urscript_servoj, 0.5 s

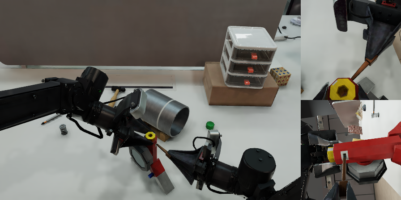R joints 22 103 26 77 -42 88, 323 -52 134, 45 90 -1, 0 -1 -100, 9. L joints -21 112 88 -37 55 59, 366 7 153, -5 -87 -49, -100 7 -2, 32. Camera -43 1 606, 77 0 -63, 0 -100 0
servoj([0.3912, 1.7894, 0.4600, 1.3411, -0.7266, 1.5383]) # right
rq_move(228) # right
servoj([-0.3736, 1.9563, 1.5444, -0.6388, 0.9591, 1.0221]) # left
rq_move(162) # left

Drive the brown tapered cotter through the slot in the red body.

servoj([0.3942, 1.8026, 0.4819, 1.3306, -0.7245, 1.5391]) # right
rq_move(255) # right
servoj([-0.3822, 1.9645, 1.5550, -0.6648, 0.9667, 1.0327]) # left
rq_move(255) # left
